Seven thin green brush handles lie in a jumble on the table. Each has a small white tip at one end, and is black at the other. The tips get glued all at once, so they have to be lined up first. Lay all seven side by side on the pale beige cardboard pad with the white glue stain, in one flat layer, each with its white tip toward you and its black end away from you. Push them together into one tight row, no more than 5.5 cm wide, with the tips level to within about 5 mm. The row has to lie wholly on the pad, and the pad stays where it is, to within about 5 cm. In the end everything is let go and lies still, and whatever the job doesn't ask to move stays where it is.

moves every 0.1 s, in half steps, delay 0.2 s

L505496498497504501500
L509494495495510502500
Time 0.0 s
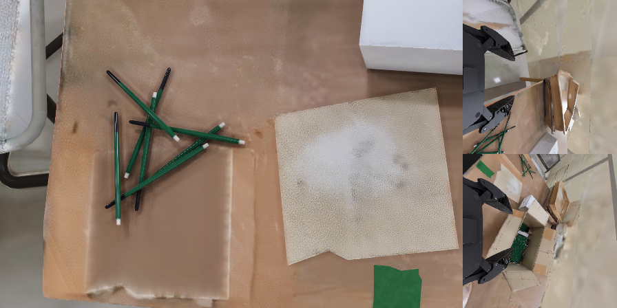C572 R559616268472560575594500535093e521608169 L368650301526558577595497470093e376610172

L521484491489522506500e428484512
L529480486484530509500e407476523
L531476487484536513500
L534478485485536511500
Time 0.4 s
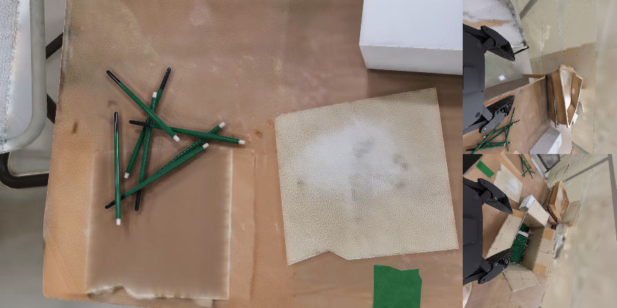C572 R559616268472560575594500535093e521608169 L371649299533563570592496461093e369608174

L534482485484536513500
L532484485483536515500
L533486483485536516500
L530490484487534516500
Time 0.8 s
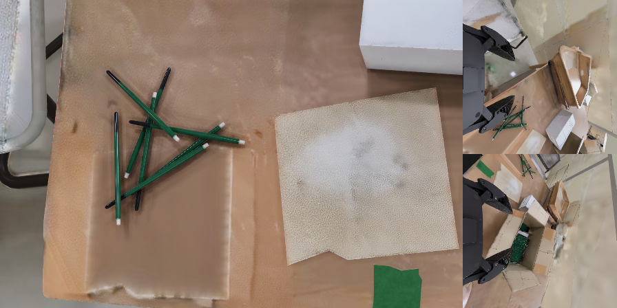C572 R559616268472560575594500535093e521608169 L378645295543574553579497439093e353602181

L531494482487534516500
L531494482486534518500
L528496483488534519500
L530498484490536520500
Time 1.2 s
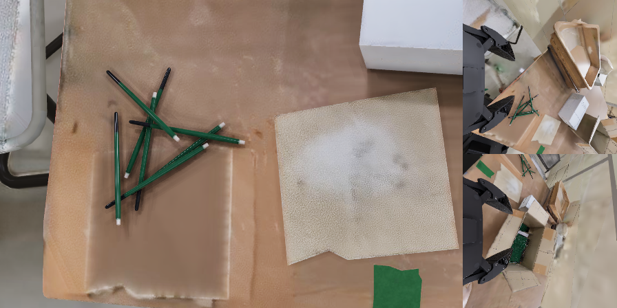C572 R559616268472560575594500535093e521608169 L384643292545582534563498422093e343594191

L529500481490536520500
L531500482492536520500
L528504483494534521500
L531506482494534521500
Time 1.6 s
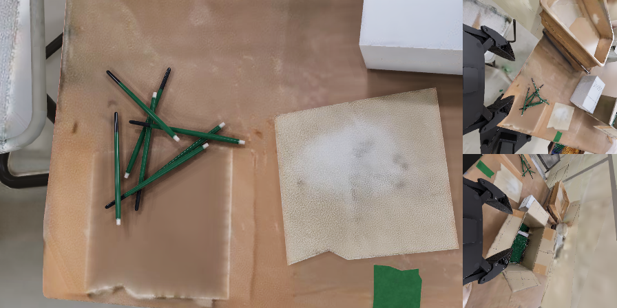C572 R559616268472560575594500535093e521608169 L391642288540590517542499409093e338586202

L531508482494536521500
L531508482496536522500
L529510481497534523500
L532512480498536521500
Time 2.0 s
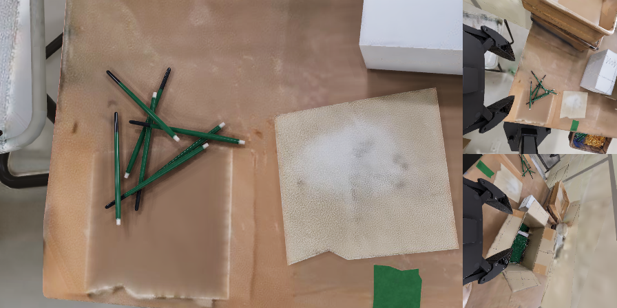C572 R559616268472560575594500535093e521608169 L397643284529596505519499402093e339581211

L533514481501536520500
L530516484501532520500
L522510487499522513500
L519510490500518511500e507482524
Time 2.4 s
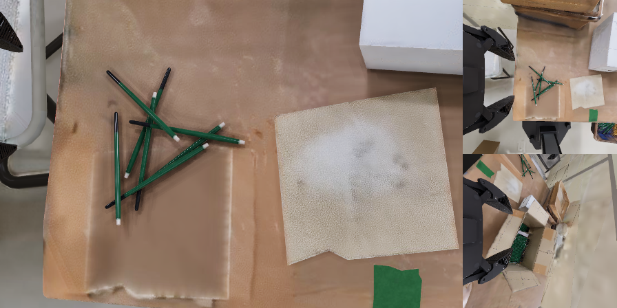C572 R559616268472560575594500535093e521608169 L401645281517599500498501400093e341579218

L514510493503516510500e506480524
L514508491503516510500
L512508492501514509500
L511506494500512506500
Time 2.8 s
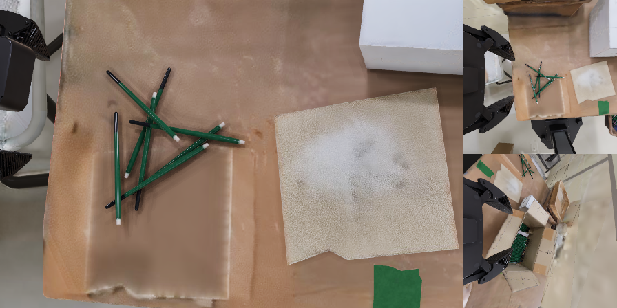C572 R559616268472560575594500535093e521608169 L405647279507600499482501402093e344576223

L511506494500510506500
L511506494502512507500
L514508493502512507500e506484517
L507506494501506503500e501484513
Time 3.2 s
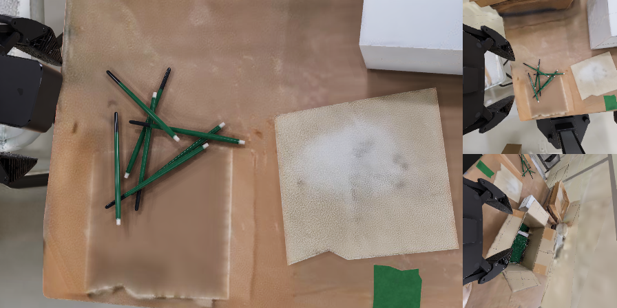C572 R559616268472560575594500535093e521608169 L407648278502600499474500403093e345576225

hold
hold
hold
hold
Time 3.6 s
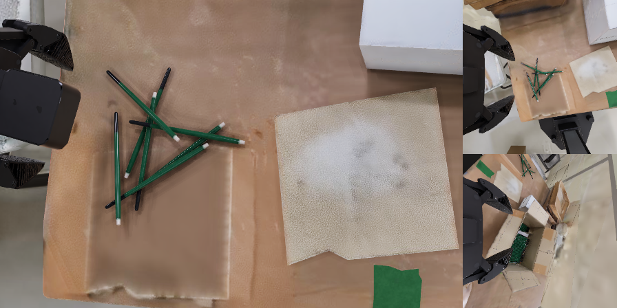C572 R559616268472560575594500535093e521608169 L409649277501600500471500404093e346574227

L499504502499504502500e501498503
L502516507499510502500e505496509
L505532515497518503500e509492514
L510544519493526502500e515490521
L513550522494528500500e518486524
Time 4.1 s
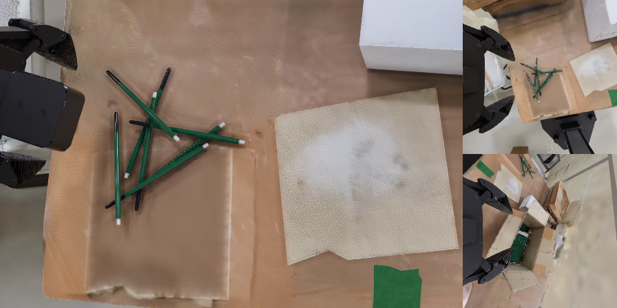C572 R559616268472560575594500535093e521608169 L409651278500600500466499406093e346573228

L514550525493528495500e520484525
L516548524492530493500e521482528
L516540526494526489500e521480528
L515530523496522488500e518480524
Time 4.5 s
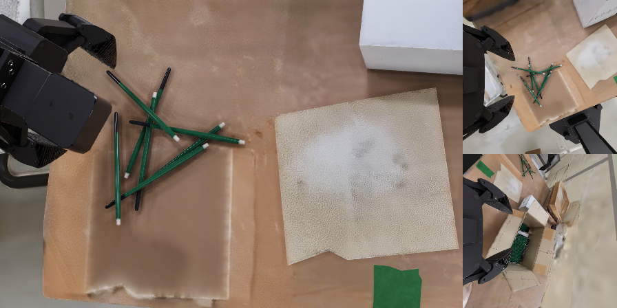C572 R559616268472560575594500535093e521608169 L412661282502600494447496415093e349570232

L512518520496516488500e516482519
L511510515497510490500e513486516
L507506514498506493500e511490511
L504502506e507496505
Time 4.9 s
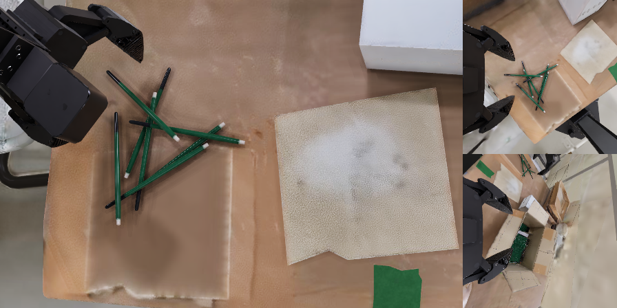C572 R559616268472560575594500535093e521608169 L416666286510599490435499424093e353567236

hold
hold
hold
hold
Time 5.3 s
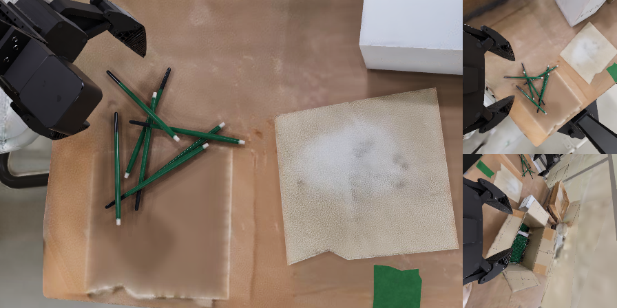C572 R559616268472560575594500535093e521608169 L416666287512599489434500425093e354566237

L503504499500500500481
L503506499500500500481
L503508499500500500466
L500508500500500500474
L501510498500500500465
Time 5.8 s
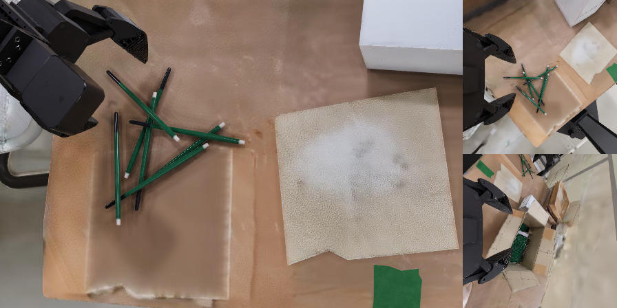C572 R559616268472560575594500535093e521608169 L417667287512599489434500425077e354566238

L501510498500500500476
L501510496500502500466
L501510498500502500476
L501520496500500500484
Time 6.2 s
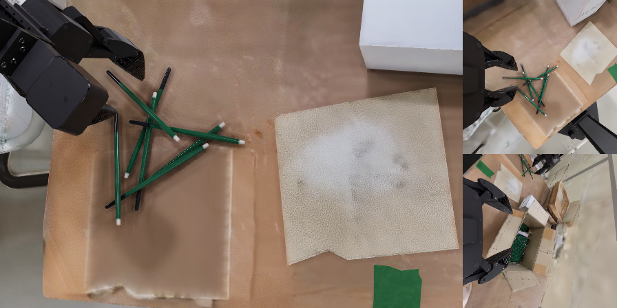C572 R559616268472560575594500535093e521608169 L417668287513599489434500425043e354567238

L502530494500500500494
L503526493499500502492
L501516496499500502493
L501508498500500500482
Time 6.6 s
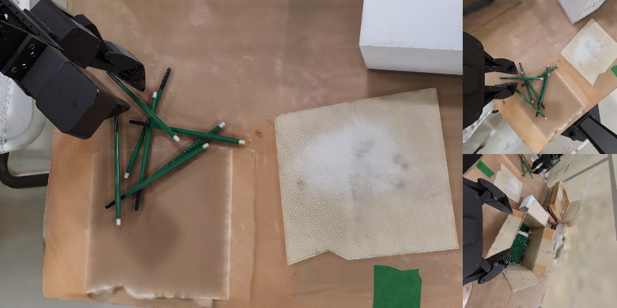C572 R559616268472560575594500535093e521608169 L417671287513599490433501425020e356568238

L498506499500500500485
L499498497500500500492
L496490499500500500495
L496458499500500500495
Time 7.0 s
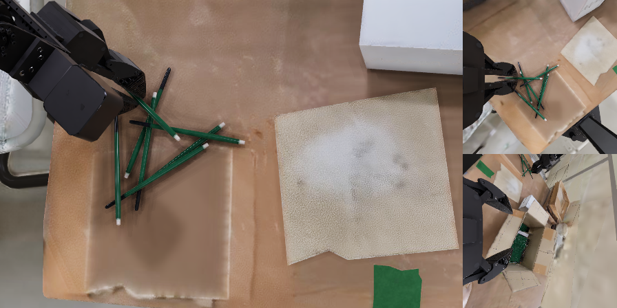C572 R559616268472560575594500535093e521608169 L418673286513599489433500425006e356568238

L497428503500500500495
L502444505
L502478505
hold
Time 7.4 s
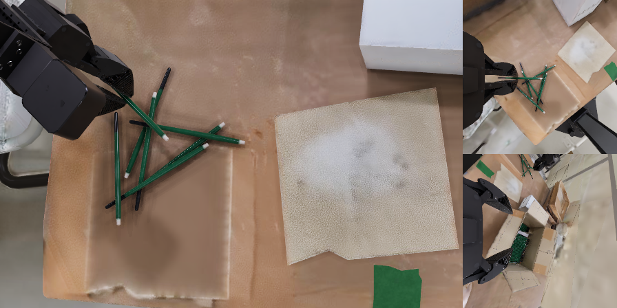C572 R559616268472560575594500535093e521608169 L417666286512599489433499426006e354566238

hold
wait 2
L508500497502506501495
L518500492504512501495
L544500481506524502495
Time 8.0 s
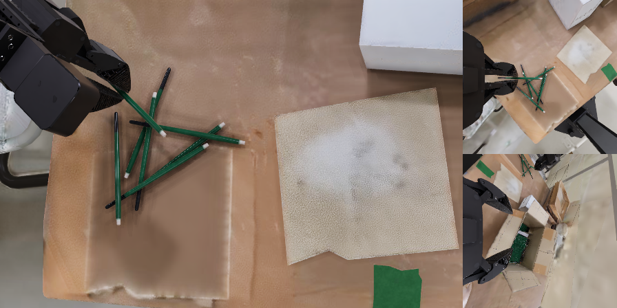C572 R559616268472560575594500535093e521608169 L418663286512599489433501426006e353565238

L566500475506532500495
L553500480504524500495
L550500481504518500495
L559500481504520500495
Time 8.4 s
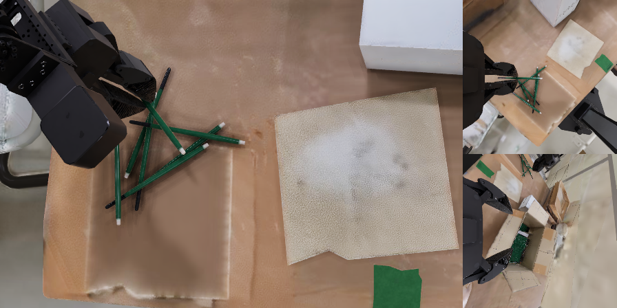C572 R559616268472560575594500535093e521608169 L426663283510599491422502437006e357565240

L576500472504524500495
L573500473506526500495
L571500472506526500495
L571500472505524498495
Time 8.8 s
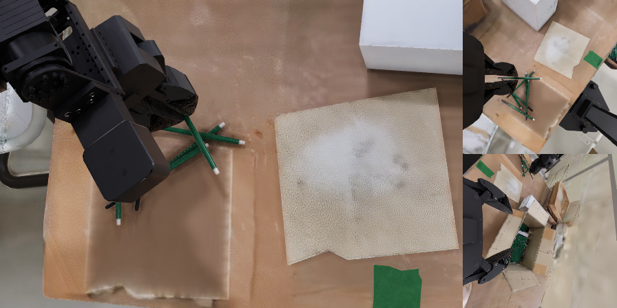C572 R559616268472560575594500535093e521608169 L436663280509599493415504447006e362566242

L571500472505524498495
L571500474505524498495
L571500474505524498495
L570502476505524498495
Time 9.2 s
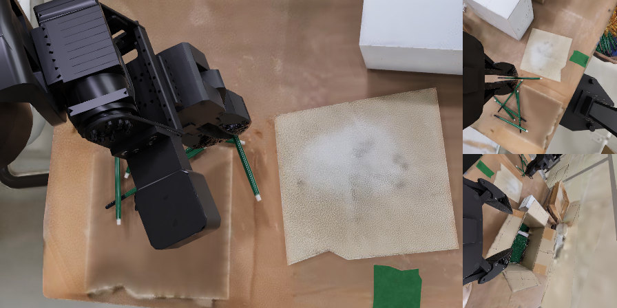C572 R559616268472560575594500535093e521608169 L451663274509599495407507464006e372567244

L572504475505524498495
L572504477505524498495
L570510476507528498495
L567518477508530497495
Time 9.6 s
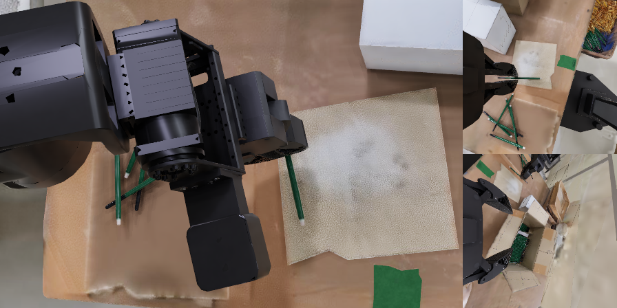C572 R559616268472560575594500535093e521608169 L463663269510599497403509478006e381568246

L549516481505522498495
L530524488503516499495
L525534491503516499495e531522487
L516536493503510499495e524526484
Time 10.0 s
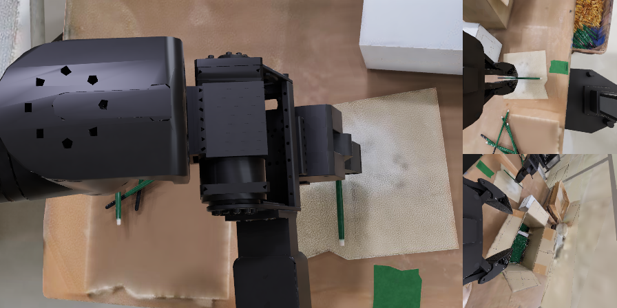C572 R559616268472560575594500535093e521608169 L476666265512599499401512497006e392569246

L514528493
L510520497
L510516497
L505510498500502500514
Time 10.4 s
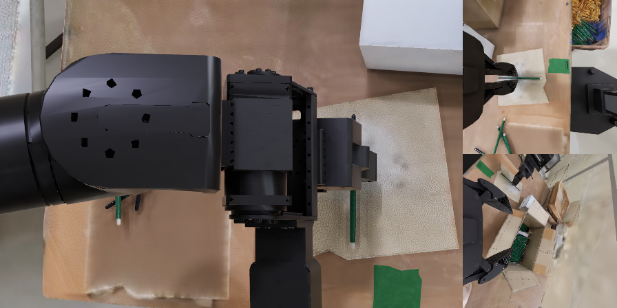C572 R559616268472560575594500535093e521608169 L479672264512599500401512503006e396572244

L503502497500500500505
L501492498e496510494
L499486497e491510494
L499466497498500499507
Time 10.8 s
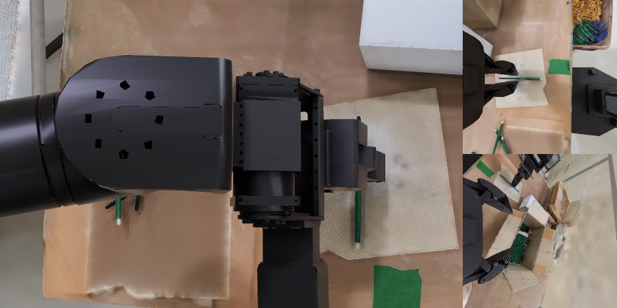C572 R559616268472560575594500535093e521608169 L480673264512599500401512503012e397572243

L496448499500502500508
L500460504501500498506
L502484505
hold
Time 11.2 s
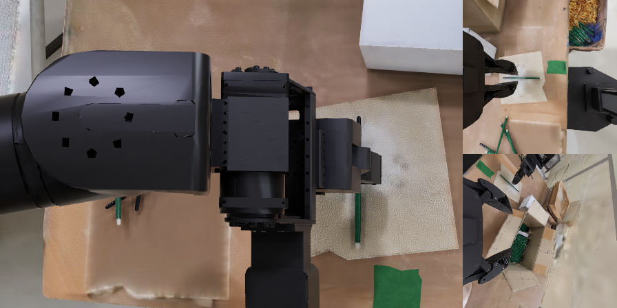C572 R559616268472560575594500535093e521608169 L479667263512599500401512503017e394572244

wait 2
L487500501497498501500e487504499
L444502506488494502500e457512494
L388504511481490503500e417522486
L335504520476484506500e384528473
